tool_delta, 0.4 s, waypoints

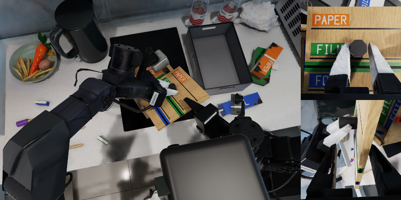R 106 504 133, -58 42 70, 33 90 -27, 35. L 63 522 196, 81 56 16, 44 -41 -80, 20. Camera 743, 0 96 29, 100 0 0

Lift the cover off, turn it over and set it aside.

R505497473500499500537 L504501497500502501480
